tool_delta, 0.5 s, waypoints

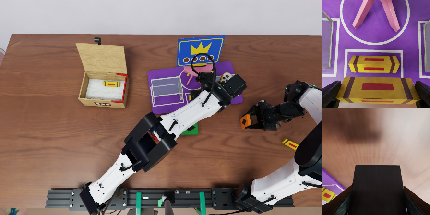R 349 728 212, -50 87 -1, 2 0 -100, 44. L 173 714 321, -5 85 52, 99 -3 14, 71. Camera 793, 1 94 35, 100 -1 0

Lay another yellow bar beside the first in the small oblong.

R500500502500499501456 L480496526503497502459
